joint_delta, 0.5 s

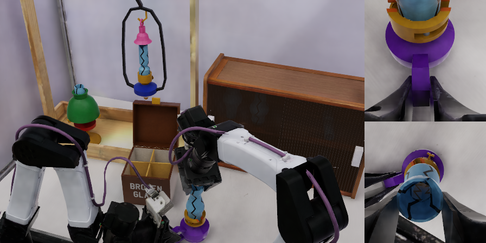R joints 49 72 60 -44 9 13, 207 -90 168, 47 32 -82, 56 -83 -1, 43. L joints -81 111 24 68 -38 -12, 158 -50 35, 73 -63 -26, -65 -76 1, 15. Camera -545 -301 884, 79 26 -55, 31 -95 0

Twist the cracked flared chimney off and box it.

R442498498505342258479 L500500500500500500486
